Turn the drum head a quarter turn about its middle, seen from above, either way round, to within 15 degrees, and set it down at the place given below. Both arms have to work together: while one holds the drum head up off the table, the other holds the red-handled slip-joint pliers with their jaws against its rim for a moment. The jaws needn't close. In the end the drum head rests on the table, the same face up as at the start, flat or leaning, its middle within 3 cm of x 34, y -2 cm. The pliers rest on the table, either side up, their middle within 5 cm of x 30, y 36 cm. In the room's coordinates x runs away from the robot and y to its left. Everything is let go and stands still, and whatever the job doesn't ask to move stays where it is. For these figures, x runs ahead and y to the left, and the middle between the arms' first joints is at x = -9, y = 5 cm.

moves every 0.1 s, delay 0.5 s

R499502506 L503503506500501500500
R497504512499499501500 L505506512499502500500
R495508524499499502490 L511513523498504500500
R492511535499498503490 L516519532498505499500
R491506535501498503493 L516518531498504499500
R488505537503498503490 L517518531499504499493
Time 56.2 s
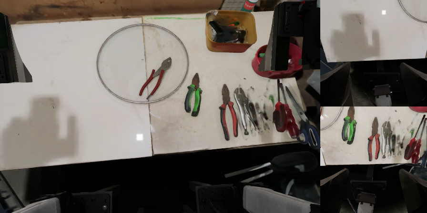C571 R560576304496588547600502506087 L425578296497589546600500505087

R486505537503498504490 L519519531499503500493
R483508540503498505494 L523522533499504500495
R486505532503499505500 L517517525
R485508531502499505491 L517519524499502500500
R483508532502499505491 L518520524499501501500
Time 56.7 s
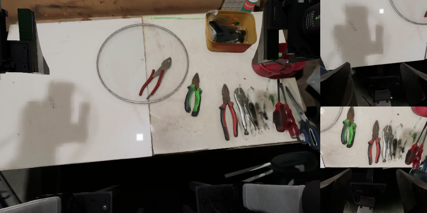C571 R559582314494591541600503508073 L430583305502590543600499497085

R481511538502499505494 L525525527498503501500
R483509531502499505500 L519522521
R483512530501499505491 L520522520498501501493
R482512530502499505491 L521522519499501501493
R479515535502499506494 L527526522498503501500
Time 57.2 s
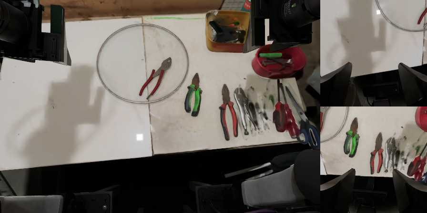C571 R555588325491591540599506510059 L438590315506591542599499489081

R481512528501499505500 L522523517
R481515527501499505491 L521525516498501501500
R480516528501499505491 L523524516499501501500
R477519531501499506494 L529527517499503501500
R480515526501499505500 L524524513
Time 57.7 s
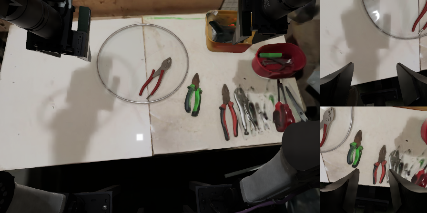C571 R550597337487592538599509512050 L450600323509592538598498482074

R479518524500499505491 L524527511498501501494
R478519524500499505491 L525527510498501502494
R475522529501499506495 L530531512498502502500
R479519523500499505500 L524527509497502502500
R478521521499499505493 L524527508498501502500
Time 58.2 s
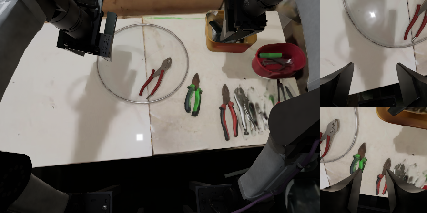C571 R545606346483592535598512514039 L460608329511593536597498475073

R477522521500500505493 L524526507499501501500
R474525524500499505500 L531529508499502501500
R478521518500499505500 L525526505
R477523518499499505500 L525530503497502502500
R477525517499500505500 L525529502498501502500
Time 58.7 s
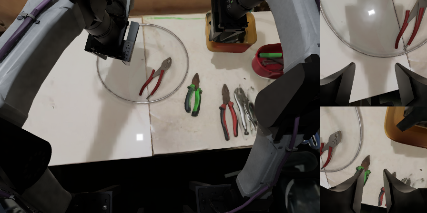C571 R540615353481592533598515516028 L470617332512594533595498470069

R475528520499500505500 L529531502499502502500
R477525515499499505500 L525527501499501502500
R478522512499499505500 L521526499498501502500
R481517510499500505500 L516524499498500503500
R482515511500500504500 L514524499498500503500
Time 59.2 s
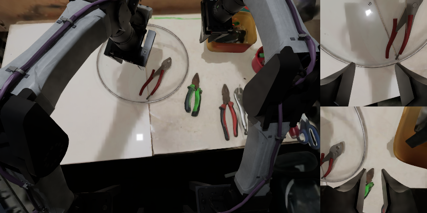C571 R534626359478592531597517517026 L481626333514594531594498465069

R482515510500500504500 L514523498498500503500
R483514507499500504500 L513519498
R485511506499500504500 L509515499
R486509506500500504500 L507513499
R487508506500500503500 L506514499499499502500
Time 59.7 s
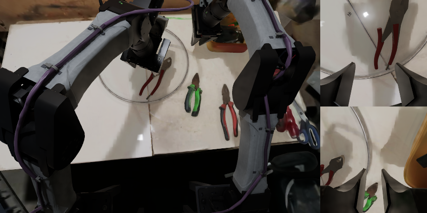C571 R530634363476593529596520517026 L489633333514594530592499461069

R487508505499500503500 L506515498
R486511504499500503500 L506515497498500502500
R487511502498500503500 L506516496498500503500
R488508501498500503500 L503514496498499503500
R489507500498500503500 L502512497498499503500
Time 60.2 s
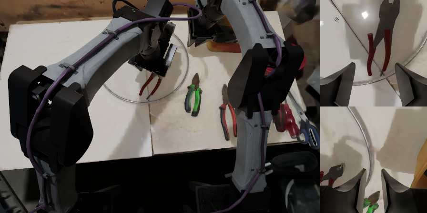C571 R528637364475592529596521518026 L493636333514594529591499460069

R490506500498500503500 L500511497498498502500
R490504500499500503500 L499510497498498502500
R490504500499500503500 L499510497498498502500
R492504500 L498510497498498502500
R494503501 L498510497498499502500
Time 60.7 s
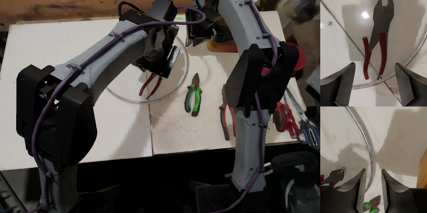C571 R527639365475592529596521518026 L495638332515594529591499458069

R498501501 L499507497
L500504498
R501498500
R501498500
R501498500
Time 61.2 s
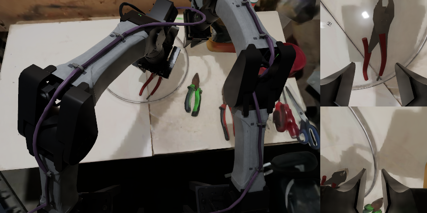C571 R524641365472592528596523518026 L495640332514595529591499459069

R501498500
R501498500
R501498500
R501498500
R501498500
R501498500
R501498500
R500500500500499500500 L500501501
R499502500 L501503501
R498507501500498500500 L501508501
R498512501 L501512500
R498512501 L501512500
R498514500 L501510501
R498517498499497500500 L502509502
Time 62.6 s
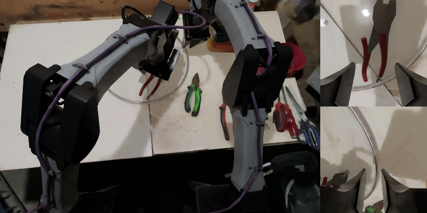C571 R524641365472592528595524518026 L495641332513595528591500459069

R498519497498497500500 L502509501
R499519496498498500500 L501510500
R499518496498498499500 L501510500
R499519495498498499500 L501510500
R499516496498498499500 L501510500
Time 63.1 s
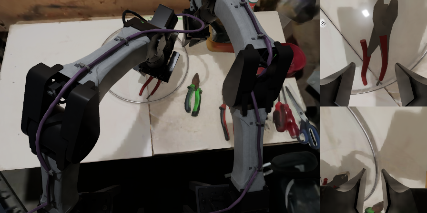C571 R524641367472591530595524518026 L495644332513595529591500459069

R499516497 L501510500
R499515497 L501510500
R499517497 L501509500
R499517496498498499500 L500508499
R499517495498498499500 L501506500
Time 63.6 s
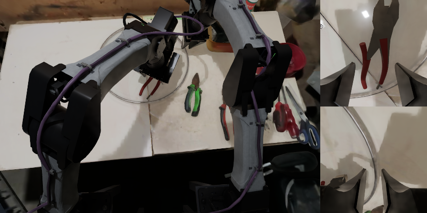C571 R524644366472591529595524518026 L495646332513595529591500459069

R500516494497498499500 L501505500
R500514495498498499500 L501504500
R499512495498498499500 L501504500
R499513495498498499500 L500503500
R499510496498498499500 L501503500
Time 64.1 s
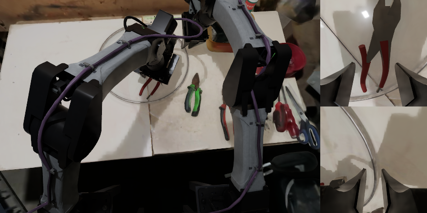C571 R524645367471591530595524518026 L495648332513595529591500459069

R500508497 L501503500
R500507497 L501502500
R499507497 L500502500
R500507497 L501502500
R500507497 L501502500
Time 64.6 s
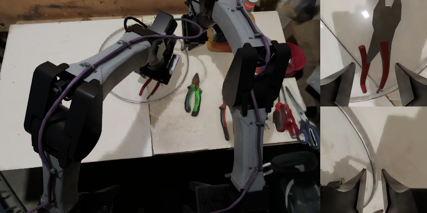C571 R524646366471591529595524519026 L495648332513595529591500459069

R500507497 L501502500
R500507497 L501502500
R500507497 L500502500
R500507497 L500502499
R500507497 L500502499
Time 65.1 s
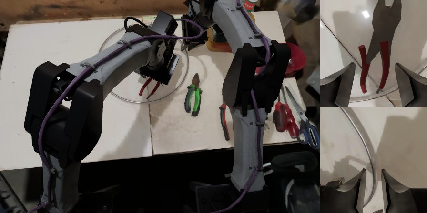C571 R524646366471591529595524520025 L495648332513595529591500459069

R500504498 L500501500499500500489
R500500499 L500499500499500500489
L499500499499500501483
L498500497499500501489
L498500496499500501493
L498500496
R501500498 L498500496
R501500497 L498500496
R501500497 L498500496498500501460
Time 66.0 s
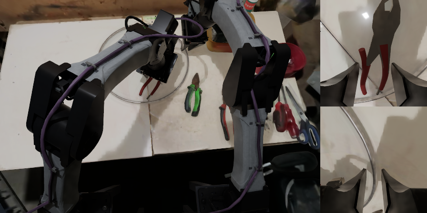C571 R523646366471591529595524520025 L495648333513595529591500459049

R501500497 L498500496498500501460
R501500497 L498500496498500501460
R501500497 L498500497499500500460
R501500497 L498500497499500500460
R501500497499500500492 L498498497
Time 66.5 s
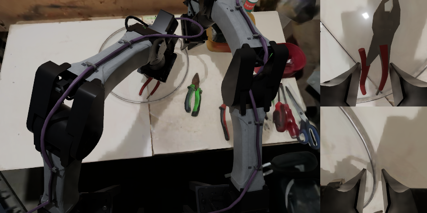C571 R523646367471591529595524520025 L495648333513595529591500459046

R501500497499500500492 L498496497
R501501499500500500487 L498491497
R501501501501500500492 L498487497
R501502502501500500485 L498473497499502501490
R500501502501500501489 L499460498499505500490
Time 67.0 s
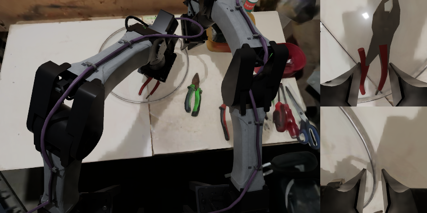C571 R523647366471592528595524520020 L496648333513595529591500459046

R500497502501500501492 L501446502501508499490
R500494502501500501492 L504435508505512497490
R500494503501500501493 L505444509506511496490
R500482503 L497445505505512496490
R500470502501501501494 L489443502504513496490
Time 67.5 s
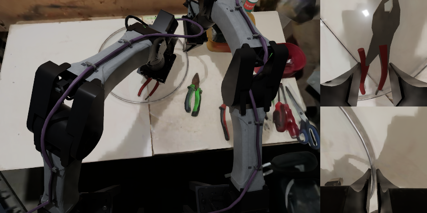C571 R523647365472592527595523520008 L494647330510597524591501459046

R504459494502505501494 L480445502505514495490
R507451487503510501494 L471447504507513494490
R509451484503511501494 L470452506509511494490
R511442483507517502493 L464453502509512494490
R514442480510522502494 L464456501510514493490
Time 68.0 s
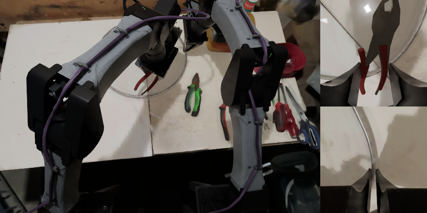C571 R524645365472593525595523520007 L493635329511597519585501448046

R512450486511520502494 L473460501510512493490
R510454492514523502494 L470462504511513493490
R509460494516526502494 L468463505511514493490
R507467496514522503494 L476464505511512493490
R506465494515523503494 L471463507512513493490
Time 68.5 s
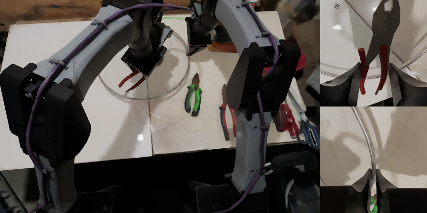C571 R527641352478596518597521508007 L481632328513598515580499440046

R505464496517525503494 L468463506513514493490
R505467498516522503494 L476464505513512493490
R502466495516523502494 L471464505513512493490
R499468495517525502494 L469465505513514493490
R498472496515521502494 L476467505512512494490
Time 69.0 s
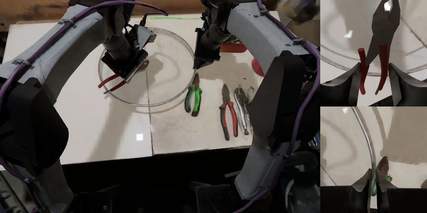C571 R531636338487597523597517483007 L467631325516598511572496431046

R496472494515523502494 L470467504512513494490
R496473494516526502494 L468468501511514495490
R497475496515522503494 L476468499510513495490
R495475494515523503494 L470467497510513495490
R494476494516526502494 L468468496510514495490
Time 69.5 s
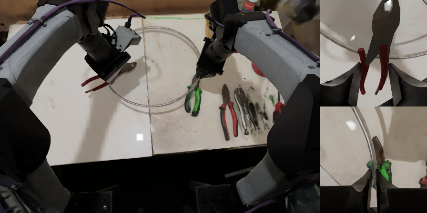C571 R532634326495596526591515462007 L454630324520597511565495424046

R495478498515522502494 L475468497510512495490
R492478495515524502494 L470468496510512496490
R492480494514527502494 L468469495510514496490
R494481496513523502494 L477469496510513496490
R492482492513525502494 L473476496510513496490
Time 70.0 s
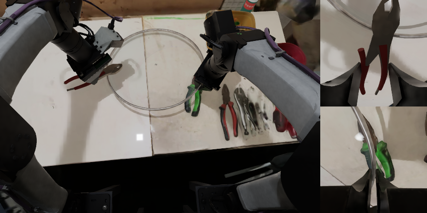C571 R531634315505596528581512442007 L442630324523597509556494417046

R493484490512528502494 L474483497510514497490
R495484492512524502494 L482483498509512496490
R494484493511524502494 L489492499508511497490
R495485495511525502494 L498497502508511497490
R494486495511524501494 L503503503508511497490
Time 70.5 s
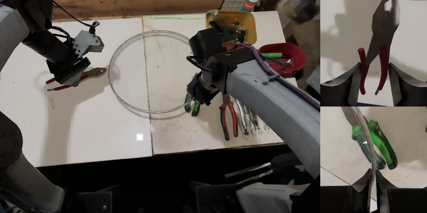C571 R526634308513595529567513427007 L429630322526596507546494411046

R498486498511519501494 L502498508509508497490
R500485500511518501494 L503495513511507497490
R500485501511518501494 L503494514511506497490
R499485501511517501494 L504496512509505497490
R499486502510515501494 L504496511509505497490
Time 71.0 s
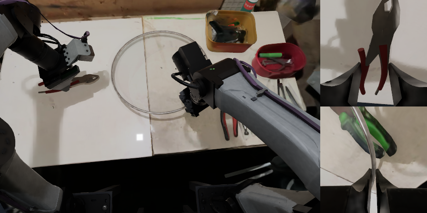C571 R521635301520594527550513415007 L425635318527596502536492407046

R500486503510514501494 L504496512509504497490
R500487504510513501494 L504497511508504497490
R499487504510513501494 L505496511508504497490
R500487505509512500494 L505495511508504497490
R503488507509510500494 L505492511508504497490
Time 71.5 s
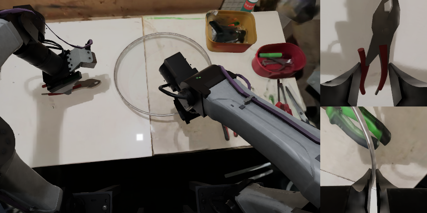C571 R519635297524594525538514409007 L425638319528596503532494406046

R504487509509507500494 L505490511508504497490
R504487511509506500494 L505489511508503497490
R504487511509505500494 L505488510507503497490
R504487511508504500494 L505488509507503497490
R504488511508504500494 L505488509507503497490
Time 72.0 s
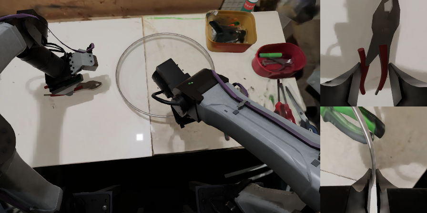C571 R517635295526594524530515406007 L425641319528596503531494405046

R503488510508503500494 L504489509507502497490
R502489509507502501494 L503489507506502498490
R500490507505502501494 L501489506505501499490
R499493505503501501494 L500489504504500500490
R498497504 L499490503
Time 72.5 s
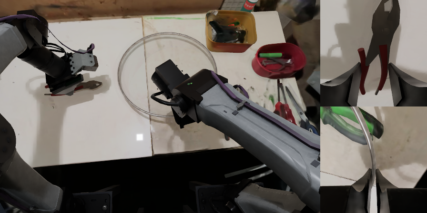C571 R518635295528593524528516405007 L426641319529596504530495405046

R498498503 L499491502
R498498503 L499495501
R498498502
R498499502
hold
